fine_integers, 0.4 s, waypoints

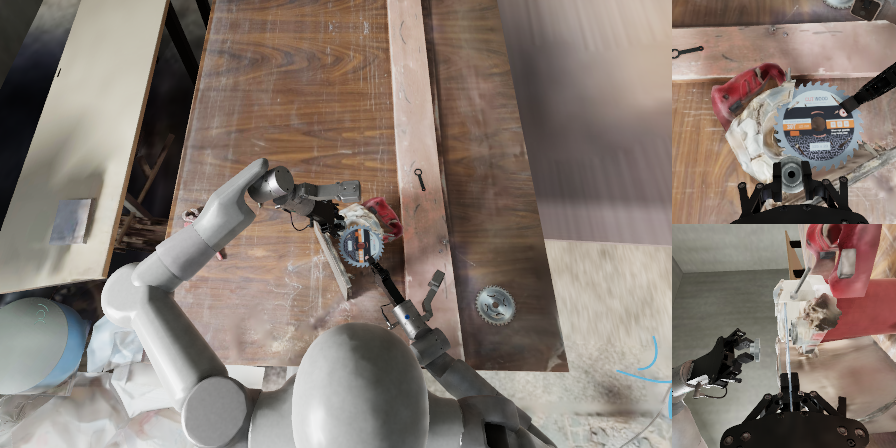R 374 -38 191, 82 57 -1, 0 -1 -100, 1. L 453 52 256, 6 -57 -82, -100 -10 0, 20. Camera 64 34 1187, 38 3 -92, 6 -100 0
37379,-3846,19106,-14473,7481,-7565,128,45328,5179,25646,19702,-17898,6229,1962

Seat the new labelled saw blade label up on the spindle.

39317,-3187,19079,-14428,7492,-7563,0,45329,5178,25647,19715,-17896,6235,1013
